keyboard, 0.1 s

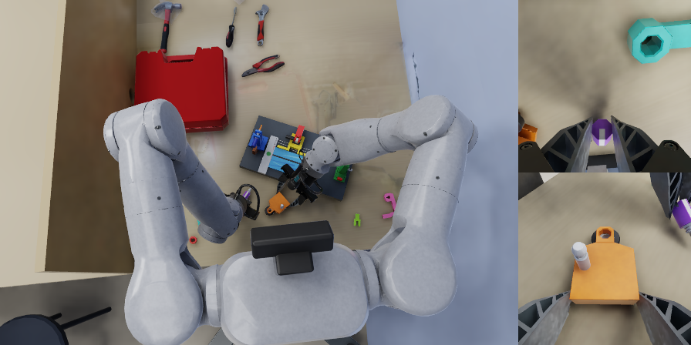R 82 1043 237, -49 77 -41, -63 1 78, 52. L -44 1033 239, 22 89 40, -88 0 48, 16. Camera 1057, 0 95 30, 100 0 0

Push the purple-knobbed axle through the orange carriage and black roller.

R> x41 L> r4 w1 x16
